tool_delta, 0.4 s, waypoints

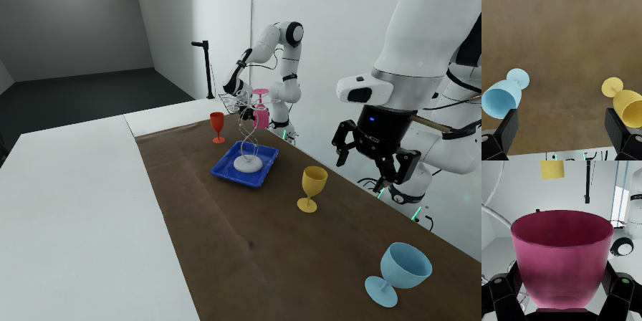R 100 387 910, 47 -11 -88, 88 -7 48, 79. L 249 280 327, 0 100 3, -45 -3 89, 88. Camera 616, 0 58 81, 100 1 0

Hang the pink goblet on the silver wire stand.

R500500501500500500465 L500500500500500500501
